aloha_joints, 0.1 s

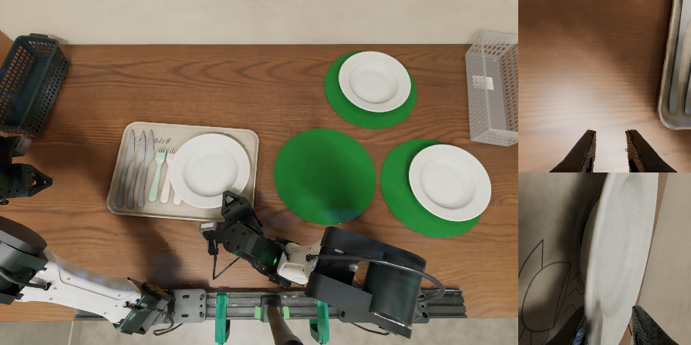R joints 69 114 36 48 35 -73, 248 103 53, 79 44 -42, 36 22 91, 28. L joints 53 117 97 -72 21 53, 269 523 122, 27 -25 -93, 0 -97 26, 22. Camera 63 34 785, 33 -1 -95, 0 -100 1
[0.929, 2.047, 1.689, -1.258, 0.373, 0.925, 0.24, 1.198, 1.987, 0.626, 0.834, 0.606, -1.266, 0.31]

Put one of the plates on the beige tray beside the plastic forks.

[0.929, 2.047, 1.689, -1.258, 0.373, 0.925, 0.23, 1.269, 1.864, 0.569, 0.704, 0.675, -1.171, 0.31]
